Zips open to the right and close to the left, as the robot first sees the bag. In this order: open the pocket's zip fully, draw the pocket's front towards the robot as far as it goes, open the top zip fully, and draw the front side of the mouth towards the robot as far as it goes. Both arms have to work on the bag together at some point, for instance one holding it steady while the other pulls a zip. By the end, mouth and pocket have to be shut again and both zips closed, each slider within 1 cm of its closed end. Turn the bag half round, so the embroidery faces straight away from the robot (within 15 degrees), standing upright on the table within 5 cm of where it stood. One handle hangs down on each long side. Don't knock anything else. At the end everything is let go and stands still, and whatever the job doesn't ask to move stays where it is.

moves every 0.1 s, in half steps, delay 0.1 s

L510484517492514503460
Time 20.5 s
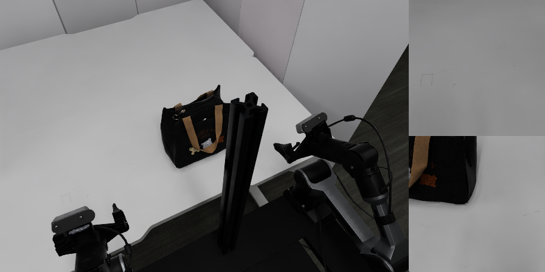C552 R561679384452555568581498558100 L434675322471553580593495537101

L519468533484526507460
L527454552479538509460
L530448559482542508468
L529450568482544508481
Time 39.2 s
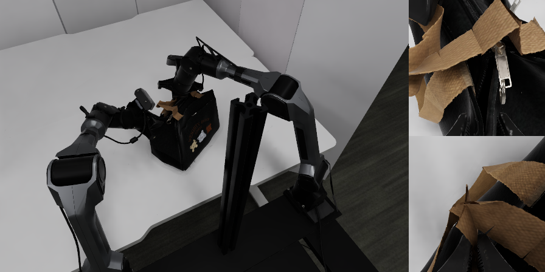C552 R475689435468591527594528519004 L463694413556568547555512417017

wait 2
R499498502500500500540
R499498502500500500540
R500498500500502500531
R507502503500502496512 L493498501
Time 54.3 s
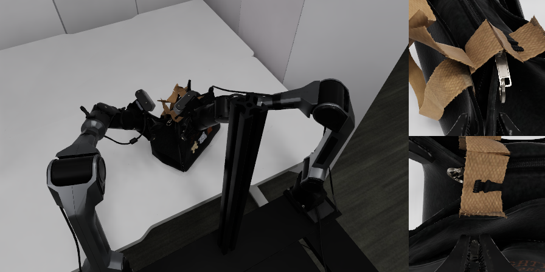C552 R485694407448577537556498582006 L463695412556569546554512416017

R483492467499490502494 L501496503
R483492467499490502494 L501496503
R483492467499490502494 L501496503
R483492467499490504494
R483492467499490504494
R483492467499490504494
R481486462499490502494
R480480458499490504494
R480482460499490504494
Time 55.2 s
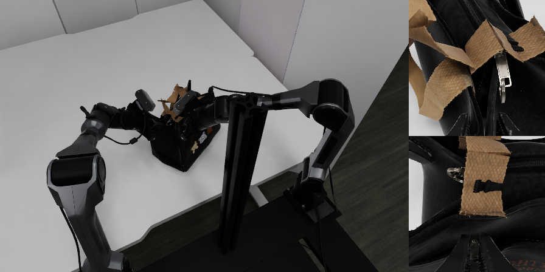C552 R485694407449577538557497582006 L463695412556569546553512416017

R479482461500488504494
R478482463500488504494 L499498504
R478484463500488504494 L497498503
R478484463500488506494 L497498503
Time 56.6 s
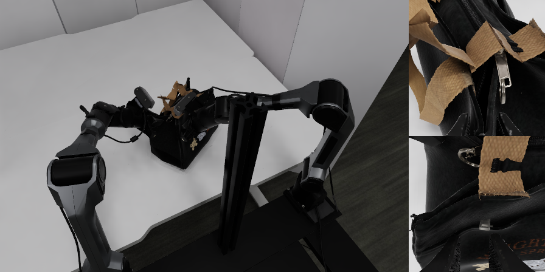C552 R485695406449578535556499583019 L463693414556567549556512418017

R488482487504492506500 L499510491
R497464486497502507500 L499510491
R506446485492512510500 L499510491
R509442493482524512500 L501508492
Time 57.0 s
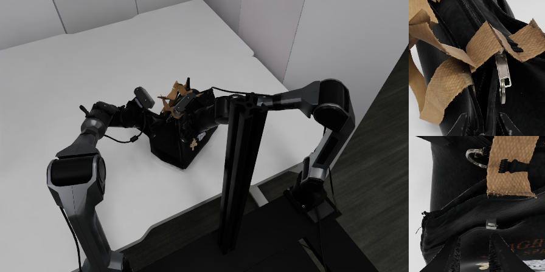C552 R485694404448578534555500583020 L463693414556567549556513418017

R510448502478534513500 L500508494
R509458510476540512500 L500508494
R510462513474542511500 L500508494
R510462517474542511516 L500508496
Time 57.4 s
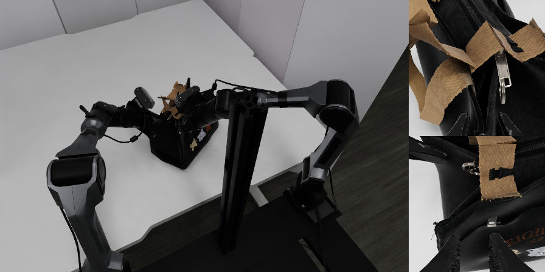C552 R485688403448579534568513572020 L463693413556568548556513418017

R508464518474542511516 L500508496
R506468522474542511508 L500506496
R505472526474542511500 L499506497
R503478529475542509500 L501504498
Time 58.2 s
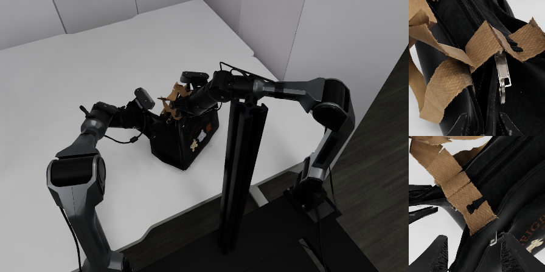C552 R484680410452582532587539530036 L463694413556568548555513418016

R495486539473540509500
R494488543473542509500
R493488545472542510500
R493490545475538509500
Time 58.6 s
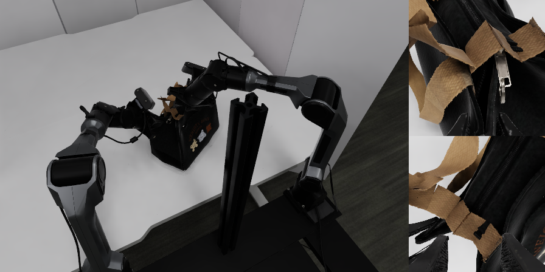C552 R481678416454583530588547504036 L463694413556568548555512418016

R494492541477534508500
R496492533481528505500
R498494527483524504500
R499494523486518503500
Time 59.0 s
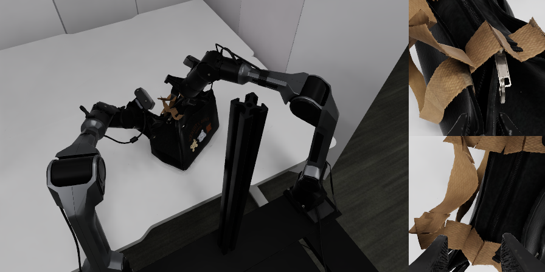C552 R479678422455585529584551483036 L463694413556568548555512417016

R502494522488516502500
R500494522491514501500
R501494520491514501500
R501494520491514501500
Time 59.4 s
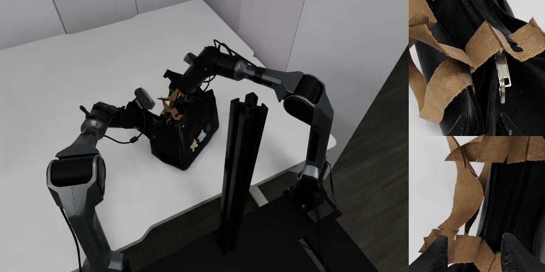C552 R478678425455585527582551474036 L463694413556568547555512417016

R505494515491512501500
R507494509494508500500
R509496506
R507496505
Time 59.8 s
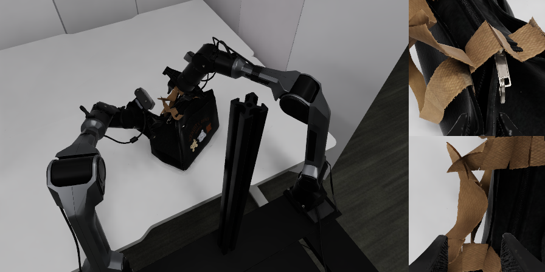C552 R477678427456586526580551468036 L463694413556568547555513417016

R507494505
R509494506
R507496503
R504498501
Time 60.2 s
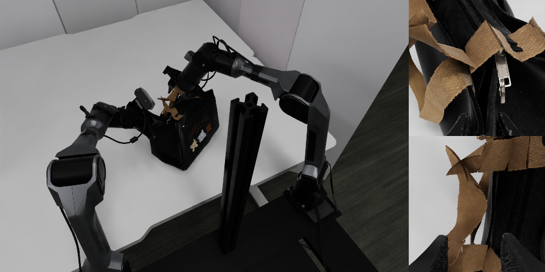C552 R477677427456586526580551467036 L463694413556568547555512417016

hold
hold
hold
hold
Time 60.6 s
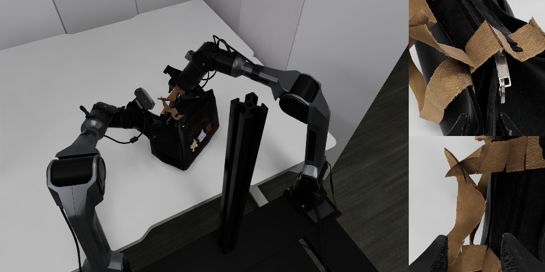C552 R478677427457586526580550467036 L463694413556568547555512417016

R487518510498504499495
R476534516494506498495
R473542519494508498500
R474542516494508498500
R478532513494506500500
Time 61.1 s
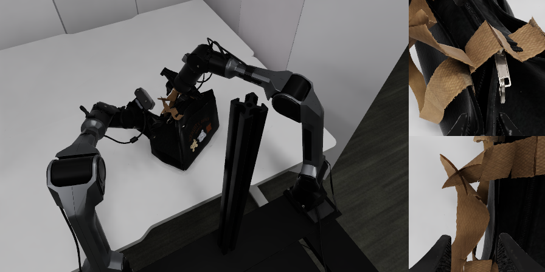C552 R475682429459588525579548463031 L463694413556568547555513417016

R480524513496504500500
R486516509
R489514506499502502500
R490514504
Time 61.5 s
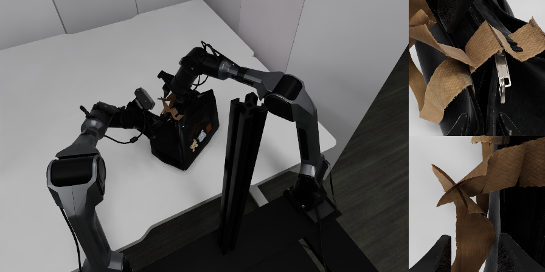C552 R472686431460589524579546459031 L463694413556568547555512417016

R489514506499502502500
R486518509
R484524509499502502500
R486524507
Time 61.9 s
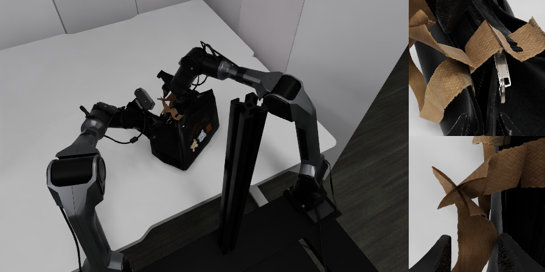C552 R472687431460589524578546459031 L463694413556568547555512418016

R489524506
R490524504
R490524504498500499468
R492524503498500499468
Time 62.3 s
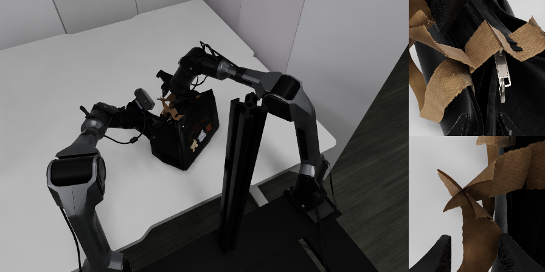C552 R471688432460588524578547458025 L463694413556568547555512417016

R497508501500500500481
R501494503502500501483 L497498501
R502492501502500501483
R502492501502500501483
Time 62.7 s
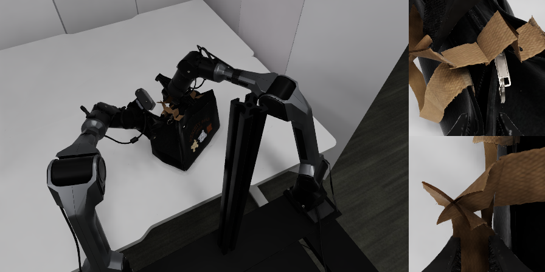C552 R470691432460589523578546457018 L463694412556568547555512417016

R502494501
R502494501
R502494501
R502496501
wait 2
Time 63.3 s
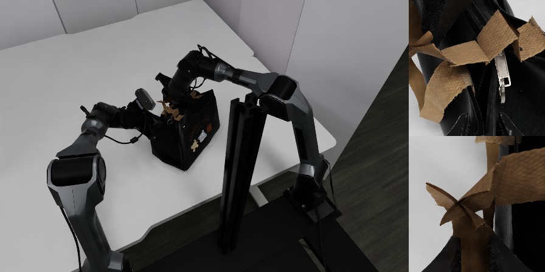C552 R470690432460589523578546457018 L463694412556568547555512417016

hold
hold
hold
hold
R512464492504500506490
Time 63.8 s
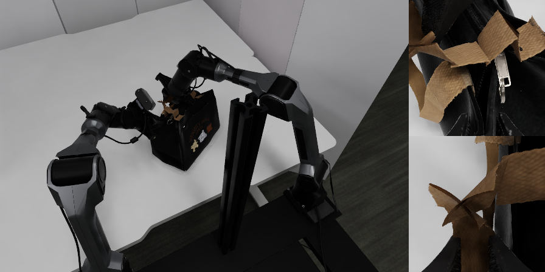C552 R470690432460589523578546457018 L463694412556568547555512417016

R524428484506500511490
R543410472509502514490
R555408464510502517490
R565436457507502514490
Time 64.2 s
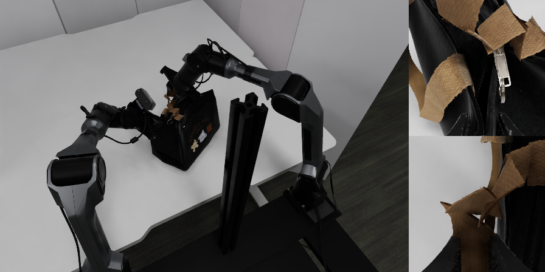C552 R475679430455585527575552459018 L463694412556568547555512417016

R565460457506500511490
R556476462505500509490
R556490462503500508490
R561500460
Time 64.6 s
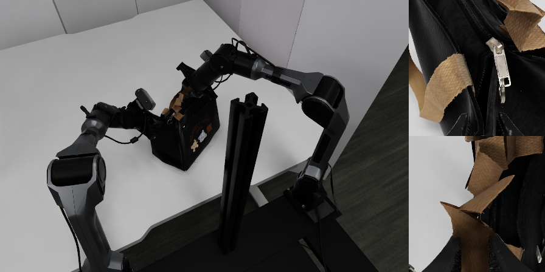C552 R487671423451581531571558460018 L463694412556568547555512417016

R555504464
R555516464
R558526463
R552528467499502502490
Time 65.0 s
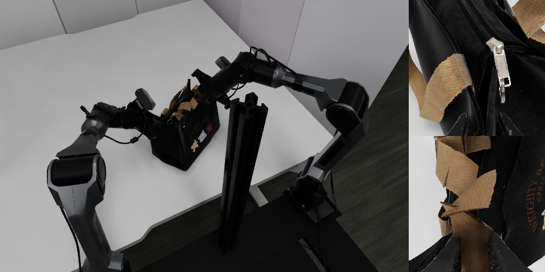C552 R498673416449580531570560461018 L463694412556568547555512417016

R548538472
R545548473
R541550478
R533558483498504499490
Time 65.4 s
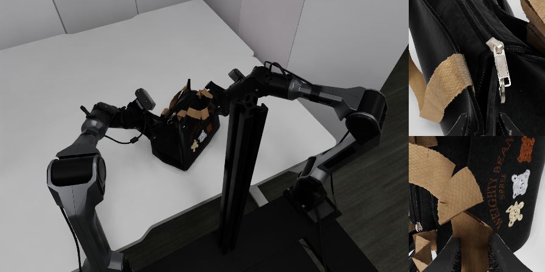C552 R507680411449580532570560461018 L463694412556568547555512417016

R529566488
R523564490496504499490
R515570495494504498490
R506576502493506497490
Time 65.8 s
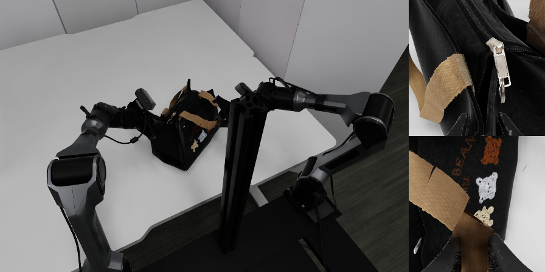C552 R512690408451581531572558462018 L463694412556568547555512417016

R500572504493506497490
R492580510491506494490
R486578514491506494490
R484570513491508494490
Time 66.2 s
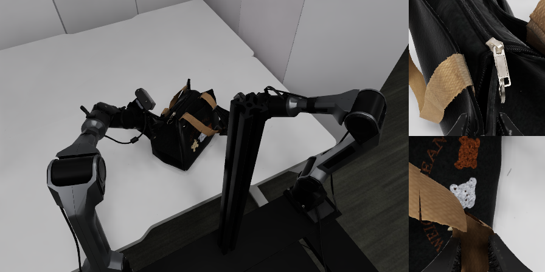C552 R512701408453583530573556461018 L463694412556568547555512417016

R484560513491508494490
R484550513491508494490
R485542511493508497490
R487530510494508500490
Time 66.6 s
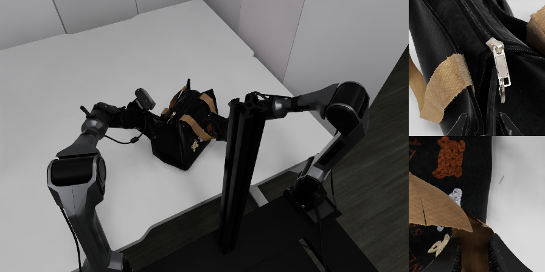C552 R509711410456585529575552460018 L464694413556568547555512417016

R485522511494506500490
R486520509494506500490
R485518511494506500490
R487518512496508500490
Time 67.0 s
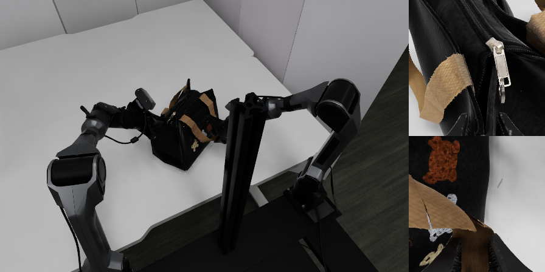C552 R508714411457586528576551459018 L464694413556568547555512417016

R487518512496508500490
R487518510496508500490
R490512509496506500490
R493508506496506500490
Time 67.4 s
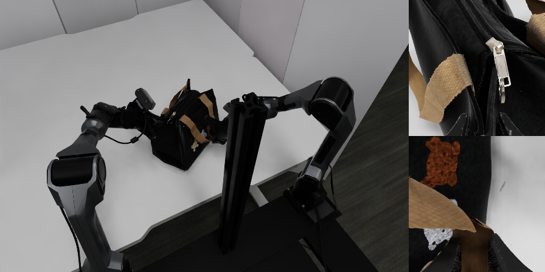C552 R506717412458586528576550458018 L464694413556568547555512417016

R494506504496506500490
R496504505496506500490
R496504505496506500490
R496504505496506500490
R497504503496506500490
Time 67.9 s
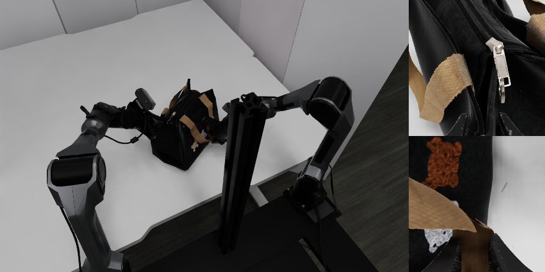C552 R506717412458586528576550458018 L464694413556568547555512417016

hold
hold
R504502501
R504502500
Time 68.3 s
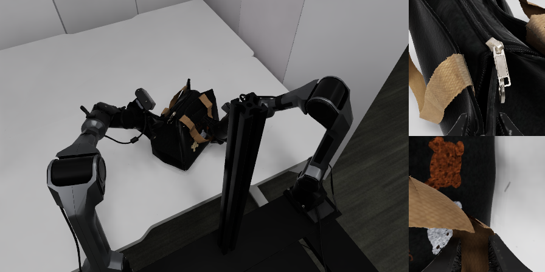C552 R505717413458586527575550457018 L464694413556568547555512417016

R504502500
R504502501
R504502501
hold
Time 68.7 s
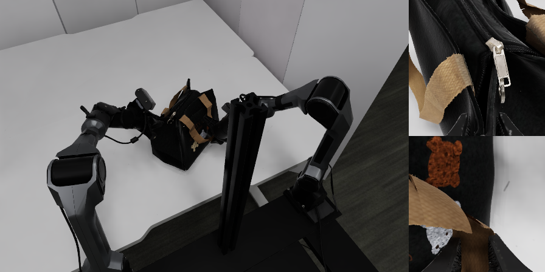C552 R505717413458587527575550456018 L464694413556568547555512417016

hold
hold
hold
hold
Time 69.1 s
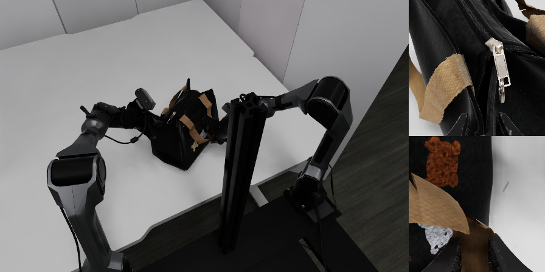C552 R505717413458587527575550456018 L464694413556568547555512417016

hold
hold
hold
hold
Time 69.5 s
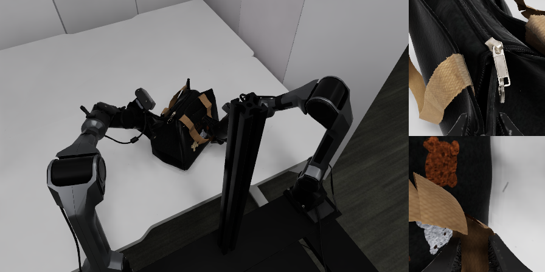C552 R505717413458587527575550456018 L463694413556568547555512417016

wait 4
R496508500
R490514503
R488518504
R483518506
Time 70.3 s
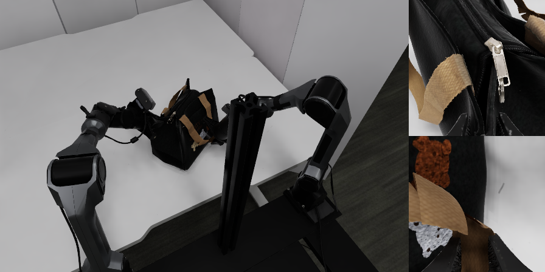C552 R505719413459587526575548455018 L463694413556568547555512417016

R486512503503500503517
R491506501501500503517
R494502498501498503512
R488498491504490501500
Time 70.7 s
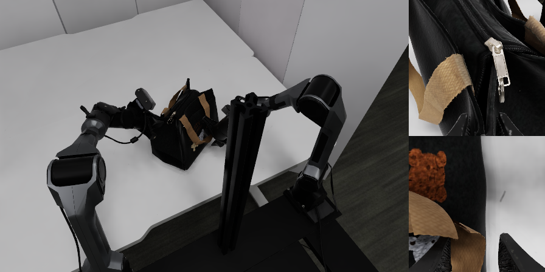C552 R505721415460587528572549450033 L463694413556568547555513417016

R487498488506488500500
R487498488506486500500
R497474486508484501500
R511452483509482499500
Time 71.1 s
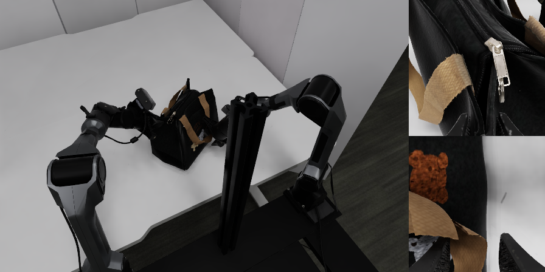C552 R505721415460587528573549453033 L463694413556568547555513417016

R517446485516476498500
R520452488520470493500
R518460492525464491500
R516460498528460490500
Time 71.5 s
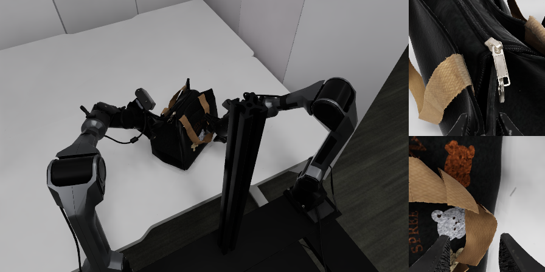C552 R506713413456585530578553466033 L463694413556568547555513417016

R514460501528460490507
R514460503528460490507
R515460506527462491500
R513458510527464491500
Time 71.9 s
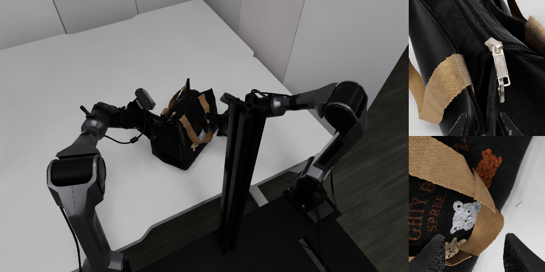C552 R507707414453582533585552494039 L463694413556568547555513417016

R510458513527462491500
R509456514526462493500
R505452519528462494500
R500446522529462497500
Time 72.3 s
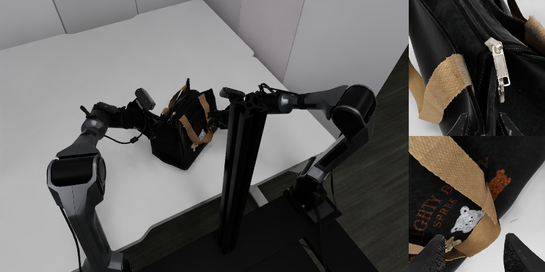C552 R509702416450580534586547519039 L463694413556568547555513417016

R498444527529462497500
R497444529530462495500
R494442530529462497500
R494442530529462497500
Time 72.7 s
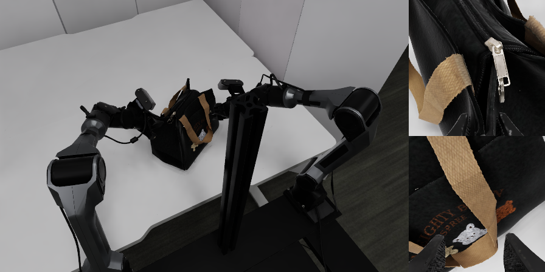C552 R510695421445576534581539543039 L463694413556568547554513417016

R494456519520474497500
R494470509511484500500
R497482501504494501500
R498486499
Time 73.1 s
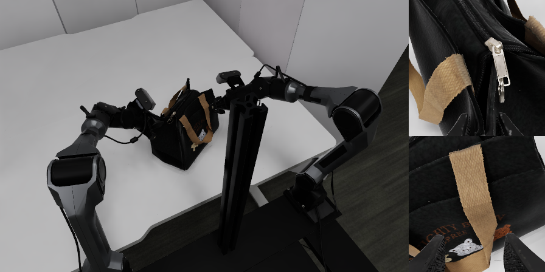C552 R509690424442574534575533557039 L463694413556568547554513417016

R498486499
R498486499
R497488501
R497490501
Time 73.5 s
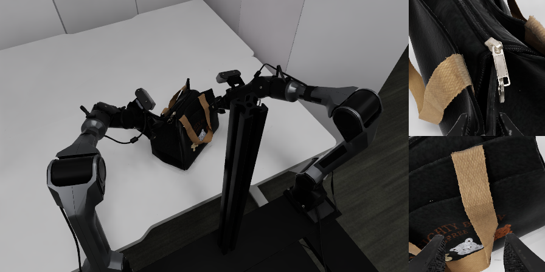C552 R509690424441574533575533558039 L463694413556568547554513417016

R500494500
hold
hold
hold
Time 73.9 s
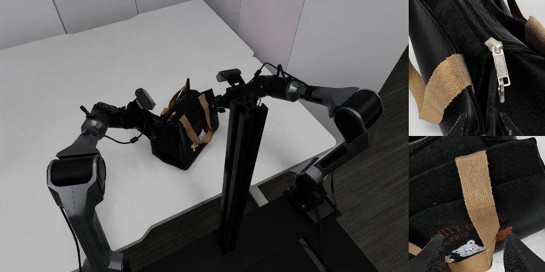C552 R509688424441573534574533558039 L463694413556568547554513417016

hold
R486520514506490496500 L500502500
R478534523512482492500
R473542530516480491500 L500504500
R473538530516482491500 L500506500
R476530527516486493500 L500506500
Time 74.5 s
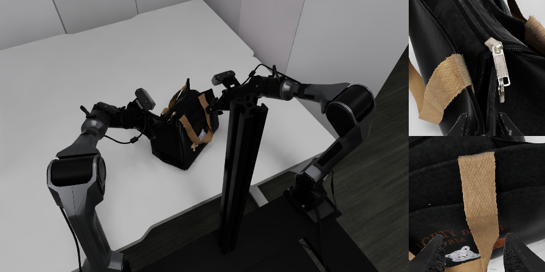C552 R506693426440574531569528567039 L463694413556568547555513417016

R480524524513488494500 L500506500
R484518517510492496500 L500506500
R488516514508494497500 L499506502
R488516514507496499500 L499506502
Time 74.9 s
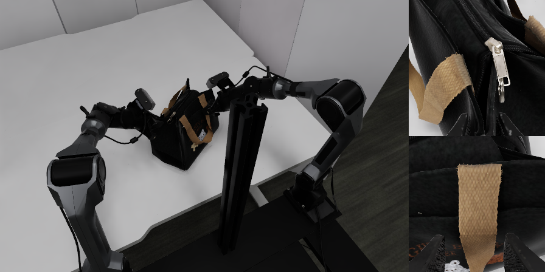C552 R503697428440574531565522573039 L463694412556568547555512417016

R486516514505496498500 L499506502
R486516514 L499504502
R487518512505498498500 L499504502
R489514511 L499504502
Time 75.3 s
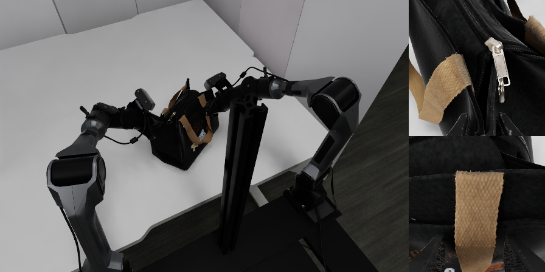C552 R502699430440573531563520575039 L463694412556568547555513417016

R493510508
R496508505
R496506505502500501460
R496506505502500501460
